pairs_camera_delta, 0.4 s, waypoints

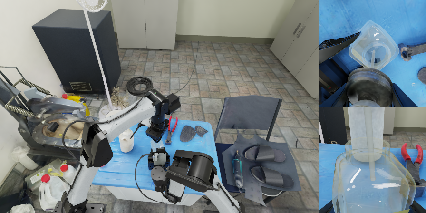R -10 221 822, -8 -66 74, 100 -6 6, 57. L -8 142 753, 0 67 74, 46 -66 60, 40. Camera 791, 2 -69 -72

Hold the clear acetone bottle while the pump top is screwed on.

R: position x=+0 y=+0 z=+0 grip=-40 | L: position x=+5 y=+20 z=+26 rotation rx=-1.9 ry=-1.2 rz=+1.1 grip=-40
